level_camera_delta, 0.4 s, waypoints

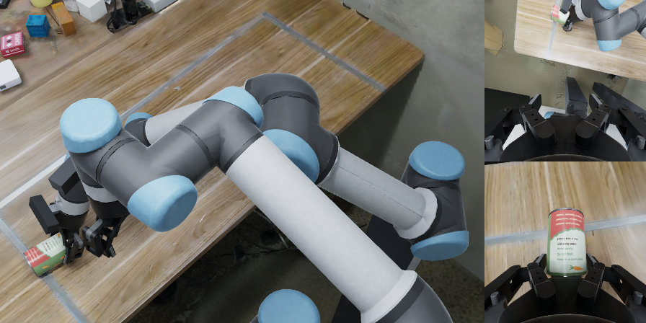R -426 1235 613, -35 90 -25, -59 0 81, 68. L -189 853 454, 0 100 0, 53 0 85, 85. Camera 1267, 0 82 57, 100 0 0

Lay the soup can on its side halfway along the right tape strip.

R501489501501500500454 L500500500500500500500
